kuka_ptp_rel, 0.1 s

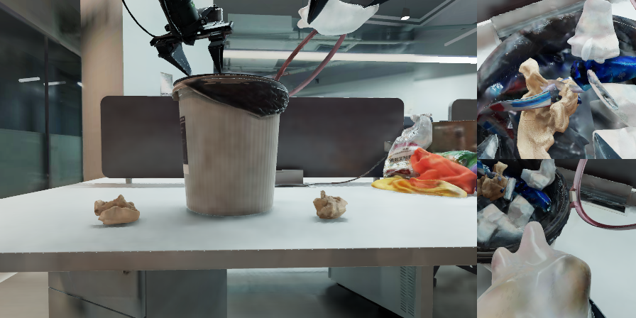R joints 22 78 88 -42 0 2, 386 -141 336, 76 32 -57, 38 -93 -3, 55. L joints -27 117 127 -50 -6 -3, 511 77 295, 71 -25 -65, -33 -94 0, 67. Camera -33 -7 122, 100 2 -2, 2 -100 0

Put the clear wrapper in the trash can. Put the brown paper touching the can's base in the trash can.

R: PTP_REL {A1 0.43, A2 1.42, A3 1.51, A4 0.34, A5 -0.56, A6 -0.45}
R: GRIP(15.0)
L: PTP_REL {A1 0.05, A2 -2.70, A3 -3.90, A4 0.85, A5 0.04, A6 -0.02}
L: GRIP(68.0)
